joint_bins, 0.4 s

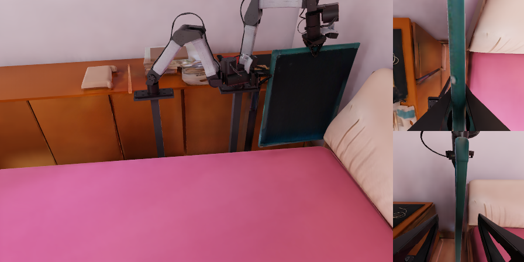R joints 66 126 61 72 -26 2, 157 308 359, -5 99 10, 100 4 2, 70. L joints 58 94 101 -82 -10 -32, 154 532 437, -1 30 -95, 100 3 0, 13. Camera 1296 -175 926, -79 10 -61, 14 99 -1

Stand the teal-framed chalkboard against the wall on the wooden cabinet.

136 153 174 113 136 128 127 128 127 128 129 128 128 0
